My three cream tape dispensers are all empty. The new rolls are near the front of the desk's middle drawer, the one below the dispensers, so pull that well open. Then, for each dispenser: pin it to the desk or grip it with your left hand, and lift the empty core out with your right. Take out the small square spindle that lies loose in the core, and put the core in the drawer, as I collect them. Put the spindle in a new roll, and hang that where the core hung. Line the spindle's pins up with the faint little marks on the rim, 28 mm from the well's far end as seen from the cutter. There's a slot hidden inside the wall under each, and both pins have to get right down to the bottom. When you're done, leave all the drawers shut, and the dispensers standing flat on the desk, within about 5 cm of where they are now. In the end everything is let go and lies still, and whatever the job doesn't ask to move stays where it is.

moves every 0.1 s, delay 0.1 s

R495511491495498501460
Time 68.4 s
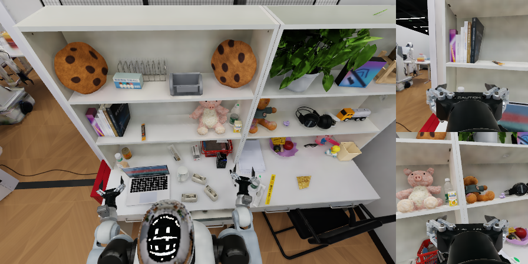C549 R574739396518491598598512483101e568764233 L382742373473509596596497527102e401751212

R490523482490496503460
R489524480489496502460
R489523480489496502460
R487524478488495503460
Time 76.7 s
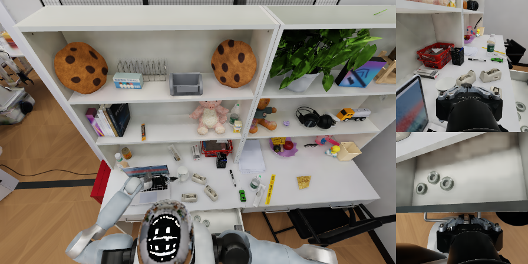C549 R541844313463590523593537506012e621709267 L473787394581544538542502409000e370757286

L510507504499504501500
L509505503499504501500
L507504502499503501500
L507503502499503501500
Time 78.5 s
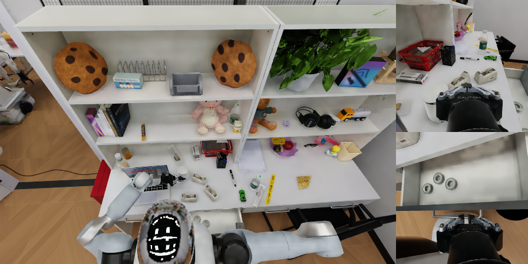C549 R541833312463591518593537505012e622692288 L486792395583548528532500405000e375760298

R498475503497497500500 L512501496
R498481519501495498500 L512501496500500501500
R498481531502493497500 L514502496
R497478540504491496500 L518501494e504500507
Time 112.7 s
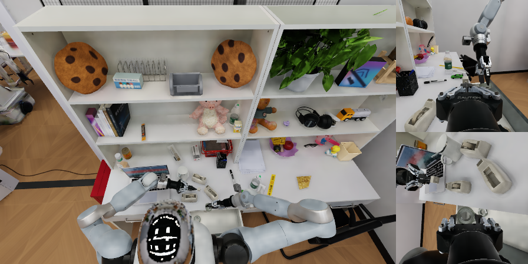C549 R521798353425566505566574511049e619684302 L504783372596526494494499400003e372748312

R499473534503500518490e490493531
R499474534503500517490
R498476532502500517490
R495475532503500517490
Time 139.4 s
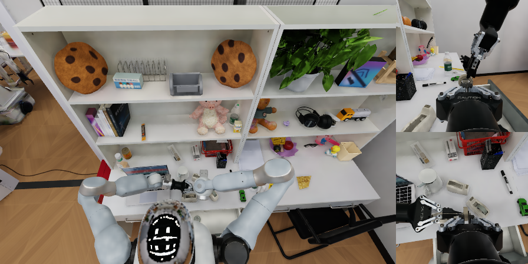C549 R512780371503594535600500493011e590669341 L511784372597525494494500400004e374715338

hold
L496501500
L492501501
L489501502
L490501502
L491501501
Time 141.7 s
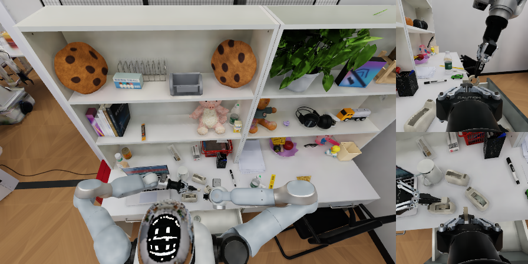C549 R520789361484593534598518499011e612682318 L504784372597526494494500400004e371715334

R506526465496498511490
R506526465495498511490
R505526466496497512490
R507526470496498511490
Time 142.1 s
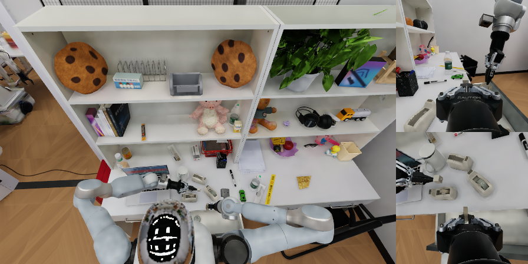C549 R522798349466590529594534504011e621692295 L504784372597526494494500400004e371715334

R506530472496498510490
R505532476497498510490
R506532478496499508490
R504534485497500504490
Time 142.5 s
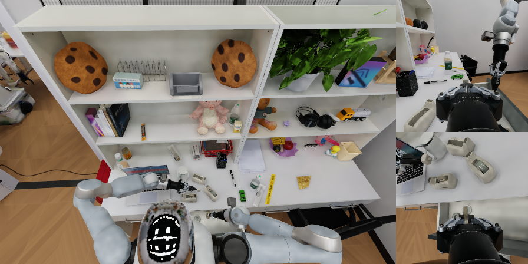C549 R523809340452584524588548507011e623697282 L504783372597526494494500400004e371715334

R500537492
R499539490
R499540490
R498539493
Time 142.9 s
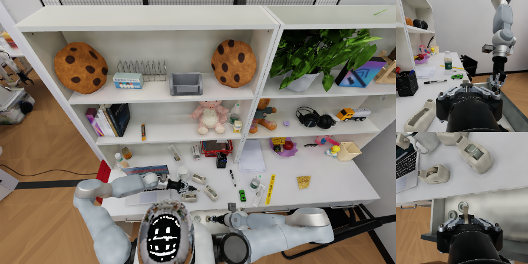C549 R523822338450583524586550506011e620695300 L504783372597526494494500400004e371715334

R497535496
R498524497e483507541
R499519498e484505536
R500518498
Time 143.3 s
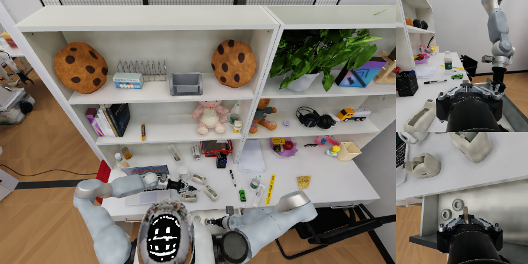C549 R522833338450583523586550506011e614699318 L504783372597526494494500400004e371715334

R501517499
R500514499e487505522
R500511500e486502524
R501510497
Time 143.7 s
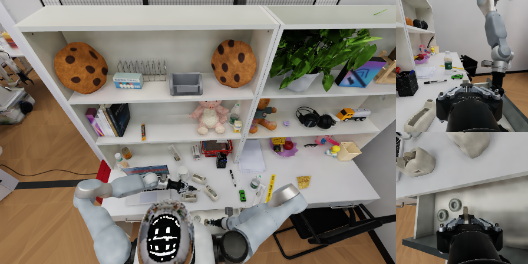C549 R521839338450583523586550506011e609701326 L504783372597526494494500400004e371715334

R502509499
R500508499
R499508500e487502518
R499506500e485500520
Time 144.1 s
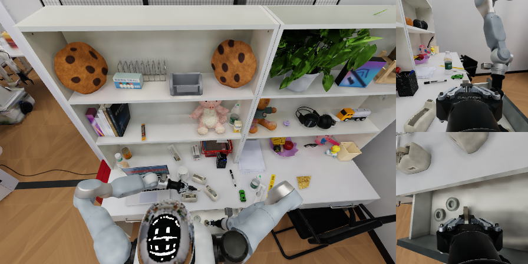C549 R521842338450584523587550506011e606703331 L504784372597526494494500400004e371715334

R502504497499499499525
R502501499500499499525
R501500499500500500521
R501500499500500500506
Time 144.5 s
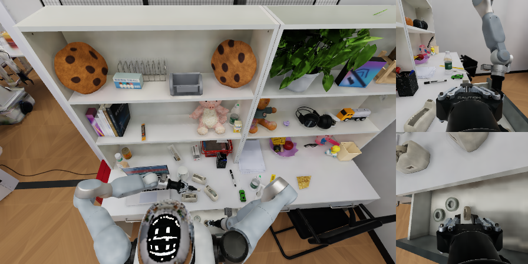C549 R521844338450584523587550506031e602703335 L504784372597526494494500400004e371715334

hold
hold
hold
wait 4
R507488496
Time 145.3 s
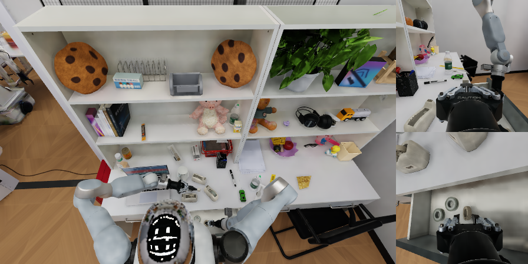C549 R521844338451584523587549506034e602702335 L504784372597526494494500400004e371715334

R514476493
R503479496497500494534
R489487503496500488534
R471492510496498485524
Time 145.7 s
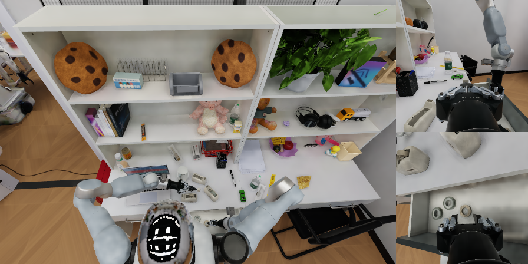C549 R526838337457588521590543504052e603696334 L504784372597526494494500400004e371715334

R466499512495497483507e449503552
R462501513496497485500e443506551
R468502511497497488500
R476503509497498490500
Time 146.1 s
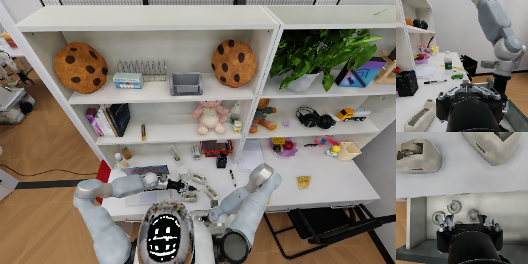C549 R515838341480597515598520504067e585696351 L504784372597526494494500400004e371715334

R486502506498499495500
R487501505499499496500
R490503504498500494500
R486502505498499495500
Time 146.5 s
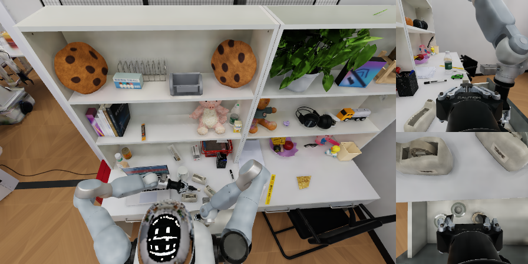C549 R510839343490599513599510504067e574698357 L504784372597526494494500400004e371715334

R490502505499499496500
R491502503499499496500
R491502502499499496500
R490501503499499496500
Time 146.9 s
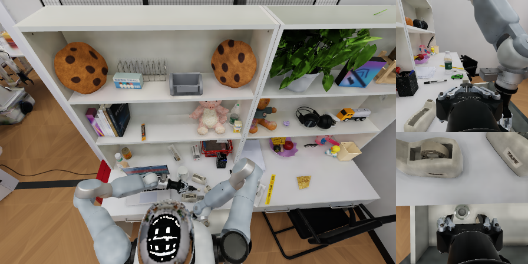C549 R507839345496599511600503505067e567699360 L504784372597526494494500400004e371715334

R492501503499500497500e495510501
R494501502e501509499
R497501499
R498501499
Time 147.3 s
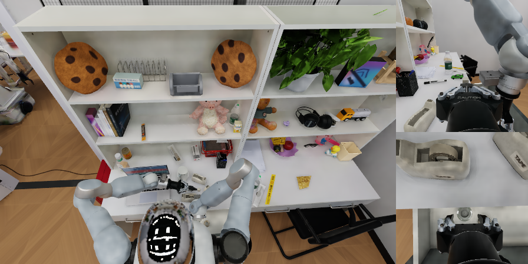C549 R505840346500599511600500505067e564702361 L504784372597526494494500400004e371715334

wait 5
R500509500
R500519500
R501524499
R502524499
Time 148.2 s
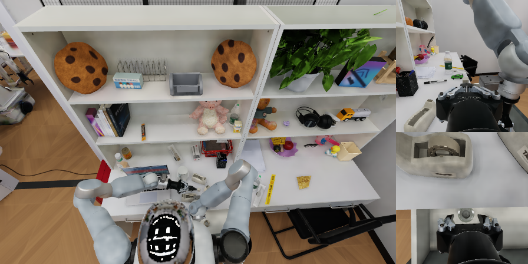C549 R504844346499599510600500505067e563705361 L504784372596526494494500400004e371715334

R501518500
R501513500
R501507501500500500460
R502503500500500500460
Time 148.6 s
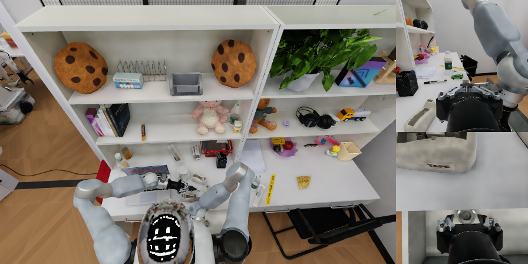C549 R504850346500599510600500505062e561710361 L504784372596526494494500400004e371715334

R502501500500500500460
R501500500500500500460
R501500500500500500460
R501500499500500500460
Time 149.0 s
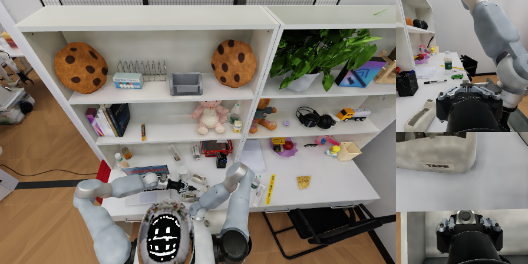C549 R504851346500599510600500505049e562709361 L504784372596526494494500400004e371715334

R504481499500500502490
R507462498500499504490
R515453496502499511490
R522455492502499517490
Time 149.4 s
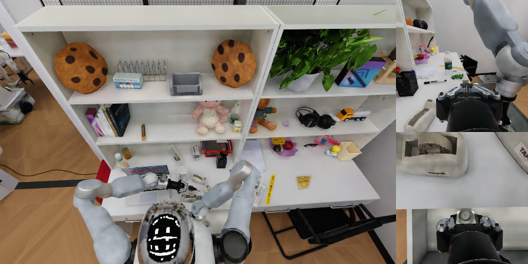C549 R506842346494599511600505506049e570702358 L504784372596526494494500400004e371715334

R532457487501500518490
R530457489502500519490
R528457491502500519490
R527458494502501519490e564477401
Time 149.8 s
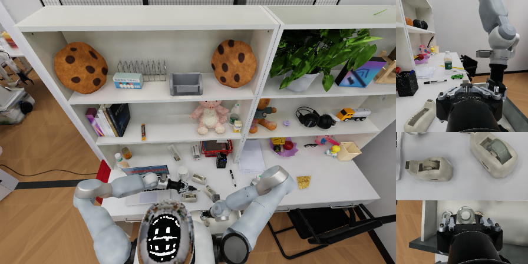C549 R516824343467593513594532509049e599686337 L504784372596526494494500400004e371715334

R520460505502501519490e550490402
R514462514502502519490
R508464528504502519490
R504467533504502519490
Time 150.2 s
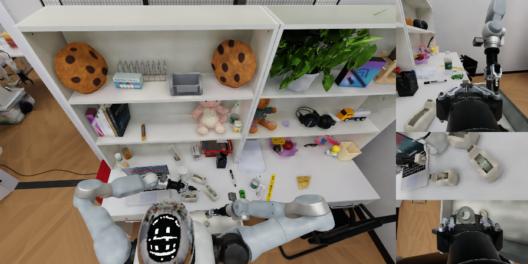C549 R522808344441580513581558510049e618682304 L504784372596526494494500400004e371715334

R502469537504500518490
R501470538503500518490
R499470539503500518490
R499471537503500518490
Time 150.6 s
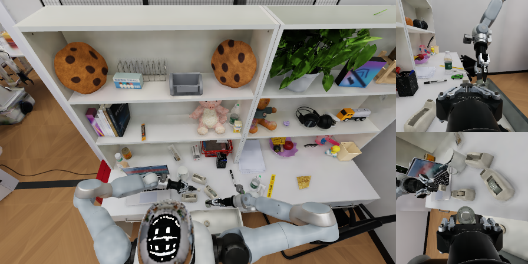C549 R520794357421559515561578512049e620684299 L504784372596526494494500400004e371715334

R498472536503500518490
R497473536503500518490
R493485524502500511490
R491497512501500505490
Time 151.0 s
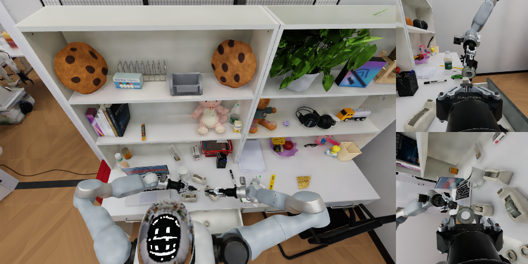C549 R518783370408537516539591514049e617684309 L504784372596526494494500400004e371715334

R489499503501499504490
R491499504
R493499504501500502490
R492497504501500503490
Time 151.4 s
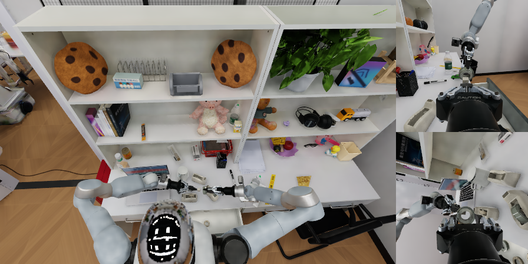C549 R514782371406532515534593515049e614686315 L504784372596526494494500400004e371715334

R492498503
R493498504501500502490
R496498503
R498500502
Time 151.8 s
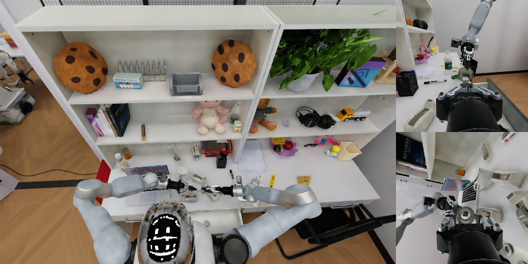C549 R512782372405529515531594516049e613686317 L504784372596526494494500400004e371715334

R499499502
R499499502
R499498502
R499498502
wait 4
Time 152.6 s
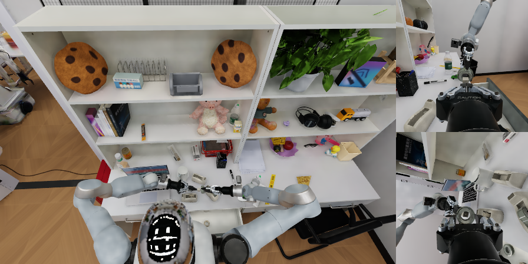C549 R511781372405528516531594516049e613687318 L504784372596526494494500400004e371715334

R497501501
R493502501
R494502499
R496502498
R496503499
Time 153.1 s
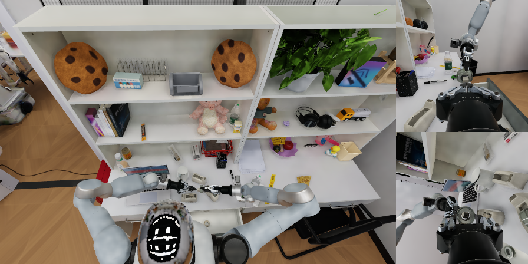C549 R510782373405528516531594516049e612687319 L504784372596526494494500400004e371715334

R497505499
R500506498
R499505499499501503490
R495502500500501507490
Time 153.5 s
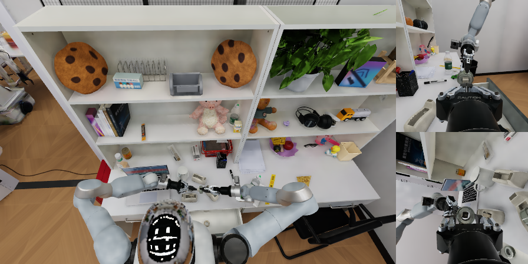C549 R508783373405527516530594516049e612688321 L504784372596526494494500400004e371715334

R496503500500500505490
R500503500
R501502500
R501502500
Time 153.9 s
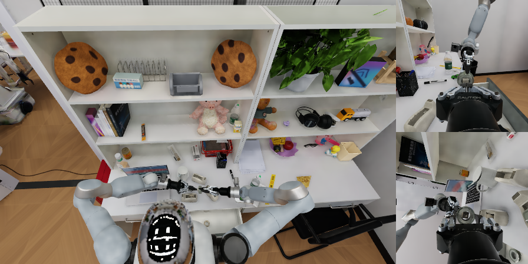C549 R507783373404522516525596516049e610691324 L504784372596526494494500400004e371715334

R501502500
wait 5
R499500500501500505490
R496500500501500511490
R494500500501500513490
R494500500501500513490
R497500500501500508516
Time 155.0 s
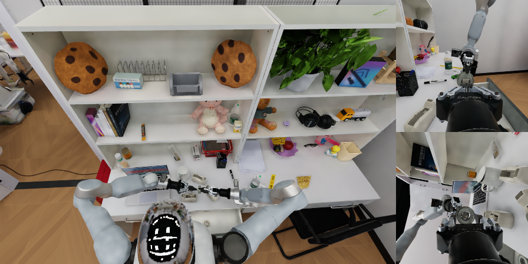C549 R506783373402508516511598517049e608696328 L504784372596526494494500400004e371715334

R498501500500500502516e494503508
R499498501501500500514e496497505
R498497499
R499497498
